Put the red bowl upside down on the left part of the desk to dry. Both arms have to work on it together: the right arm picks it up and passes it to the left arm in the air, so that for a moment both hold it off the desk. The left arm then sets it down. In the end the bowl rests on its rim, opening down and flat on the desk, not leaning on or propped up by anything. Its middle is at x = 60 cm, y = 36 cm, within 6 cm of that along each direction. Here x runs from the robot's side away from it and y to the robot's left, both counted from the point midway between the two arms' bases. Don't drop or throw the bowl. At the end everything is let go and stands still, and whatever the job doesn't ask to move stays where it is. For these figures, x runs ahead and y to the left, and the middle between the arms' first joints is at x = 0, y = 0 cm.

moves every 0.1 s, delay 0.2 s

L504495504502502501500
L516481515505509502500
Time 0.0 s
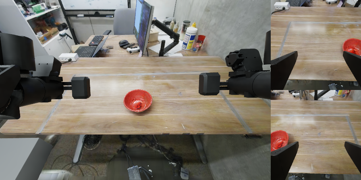C547 R567568322498564576600500502087 L444571319499566575600500501087

L530461528511516504500
L543446536516522505500
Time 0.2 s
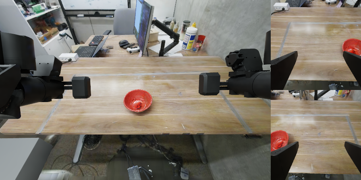C547 R567568322498564576600500502087 L446568322502564576600501497087

L553439536520526507500
L556437532521526507500
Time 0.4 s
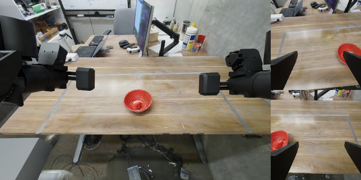C547 R567568322498564576600500502087 L454558329512556582598506482087

L553442524520523507500
L544454516517518505500
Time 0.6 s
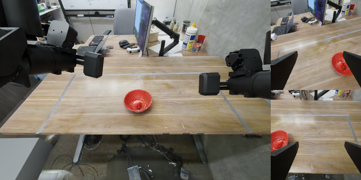C547 R567568322498564576600500502087 L465546337525544586593514465087

L529471509511511504500
L513489504504505502500
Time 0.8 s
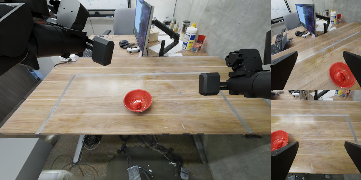C547 R567568322498565576600500502087 L473538340534537587588520457087

L503499501
hold
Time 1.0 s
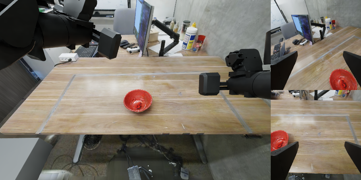C547 R567568322498565576600500502087 L478533342539532586584525453087

hold
hold
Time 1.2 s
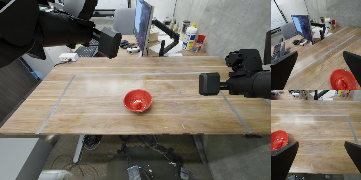C547 R567568322498565576600500502087 L477533342539532586584525453087

R498502501499500501500
R493506505498501505500
R486512511495502510500
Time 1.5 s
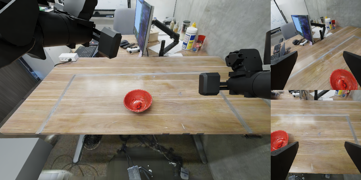C547 R567568322498565576600500502087 L478533342539532586584525452087

R478518515492503515500
R471523518490504518500
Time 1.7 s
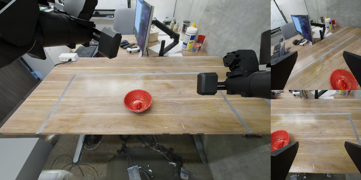C547 R566570323497566575600504501087 L478533342539532586584525452087

R465529518487506520500
R461533518485507521500
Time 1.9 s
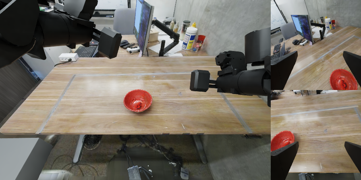C547 R561574326491570571599515498087 L478533342539532586584525452087

R459536516483509522500
R457539513481510521500
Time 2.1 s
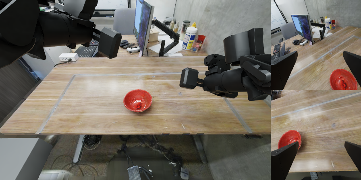C547 R553581330485575564596527491087 L478533342539533586584525452087

R456540510480510519500
R457539507480511517500
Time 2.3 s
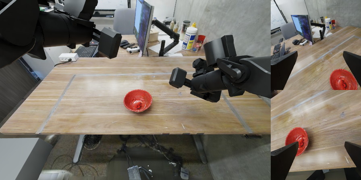C547 R545588333478580555590539480087 L478533342539533586584525452087

R461538503480511514500
R466534500482510512500
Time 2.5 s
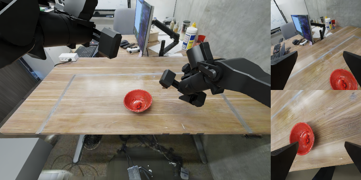C547 R536596334472584546583546467087 L478533342539533586584525452087

R471529498485509509500
R479522498489507506500
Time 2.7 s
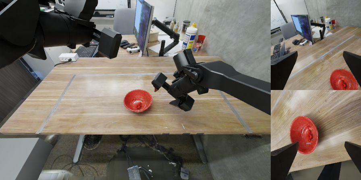C547 R529604334468587536575547454087 L478533342539533586584525452087

R487513499493504503500
R495504500497501501500
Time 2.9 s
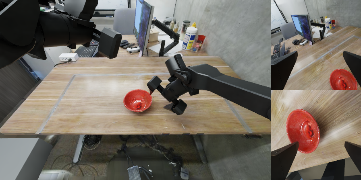C547 R524610333465589530570546445087 L478533342539533586584525452087

hold
hold
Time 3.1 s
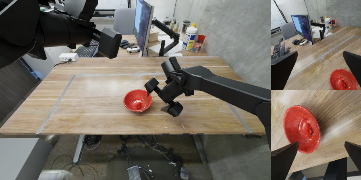C547 R522612333465590527568544442087 L478533342539533586584525452087

hold
hold
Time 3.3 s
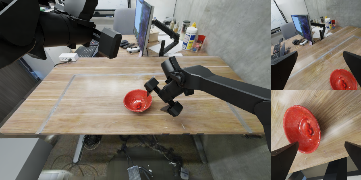C547 R522612333465590527568544442087 L478533342539533586584525452087

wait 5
R498506501500501500462
R495511503500500500462
R495514503500500500477
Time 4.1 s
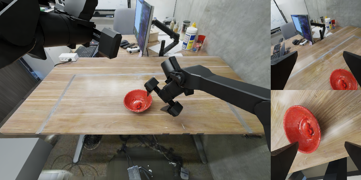C547 R521612333465590527568544442079 L478533342539533586584525452087

R496513503
R495512504500500499508
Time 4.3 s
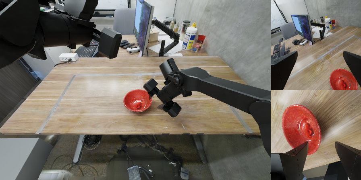C547 R520614334465590527568544441045 L478533342539533586584525452087

R496511504
R496510503
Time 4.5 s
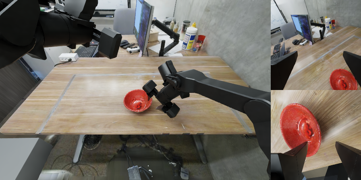C547 R520617334465590527568544442049 L478533342539533586584525452087

R496509502
R497508502
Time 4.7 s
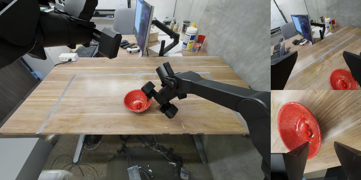C547 R519619335465590527569544442046 L478533342539533586584525452087

R497507502
R497506503
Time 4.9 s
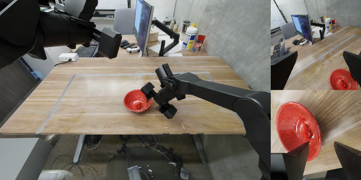C547 R518621335465590527569544442046 L478533342539533586584525452087

R498507502
R498506502
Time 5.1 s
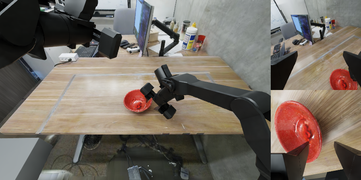C547 R517622336465590527568544442046 L478533342539533586584525452087

R498506501
R498505501
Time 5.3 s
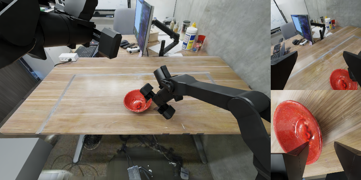C547 R517623336465590527569544442046 L478533342539533586584525452087

R498504501
R498504501
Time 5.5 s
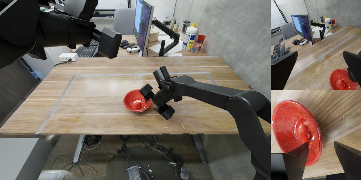C547 R517625337465590527569544442046 L478533342539533586584525452087

R499504501
R499504502
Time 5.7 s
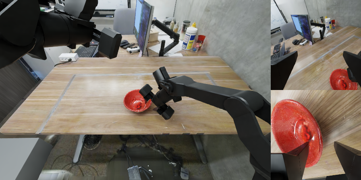C547 R516625337465590527569544442046 L478533342539533586584525452087

R498504501
R498505501
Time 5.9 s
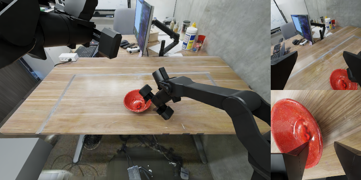C547 R516626337465590527569544442046 L478533342539533586584525452087

R498504501
R498504501
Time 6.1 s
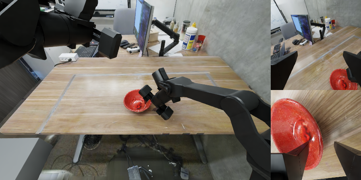C547 R516627337465590527569544442046 L478533342539533586584525452087

R499504502
R499503502
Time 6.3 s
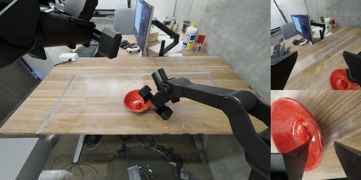C547 R515628337465590527569544442046 L478533342539533586584525452087

hold
hold
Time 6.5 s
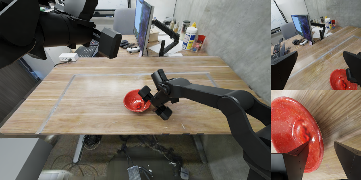C547 R515628338465590526569543442046 L478533342539533586584525452087

hold
hold
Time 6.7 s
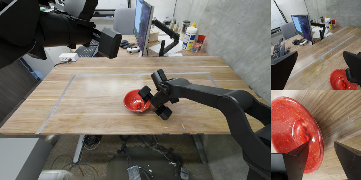C547 R515628338466590527569544442046 L478533342539533586584525452087

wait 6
R500500500501500499460
R501501499500500499460
R500501499500500500468
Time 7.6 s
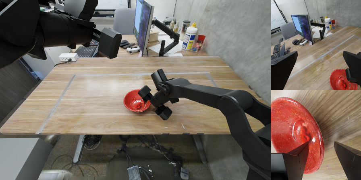C547 R515628338466590527569544442040 L478533342539533586584525452087

R500499500500500500489
hold
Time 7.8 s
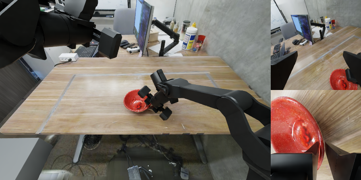C547 R515629338466590527569543442007 L478533342539533586584525452087

hold
hold
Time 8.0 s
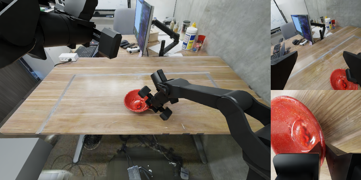C547 R515629338466590527569543442003 L478533342539533586584525452087

hold
hold
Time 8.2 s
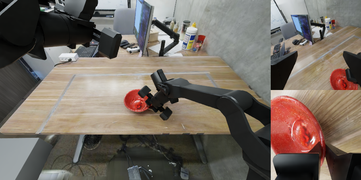C547 R515629338466590527569543442003 L478533342539533586584525452087

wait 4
R500495501504499501498
R500489501508498502498
R499478502513496502498
R499468503517495503498
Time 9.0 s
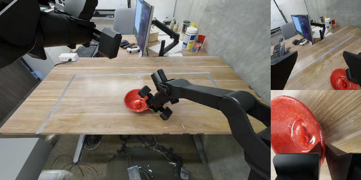C547 R515628338465589529569545443003 L478533342539533586584525452087

R498461504519495503498
R499460504519495502498
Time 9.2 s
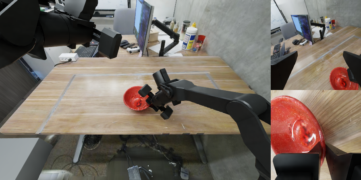C547 R515623338463585537570552450003 L478533342539533586584525452087

R499460505519495502498
R498460504519496502498
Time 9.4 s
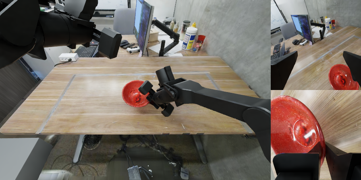C547 R514613340458577548570561463003 L478533342539533586584525452087

R499461504519496502498
R499460505520497501498
